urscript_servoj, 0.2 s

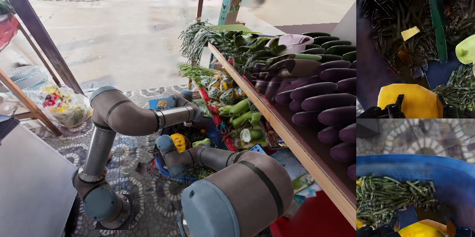R joints 116 -90 144 -148 -103 36, 282 -44 279, 16 -18 -97, 19 97 -15, 73. L joints 47 -55 85 -94 -105 153, 451 -75 304, -49 10 -87, -20 -98 1, 52. Camera -111 -40 1163, 64 -1 -77, 2 -100 3
servoj([2.0202, -1.5705, 2.5118, -2.5771, -1.7961, 0.6366]) # right
rq_move(42) # right
servoj([0.8220, -0.9666, 1.4892, -1.6449, -1.8361, 2.6679]) # left
rq_move(104) # left

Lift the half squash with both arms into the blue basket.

servoj([1.9912, -1.5183, 2.5567, -2.6936, -1.7986, 0.6082]) # right
rq_move(44) # right
servoj([0.8061, -0.9317, 1.4947, -1.6790, -1.8484, 2.6560]) # left
rq_move(102) # left
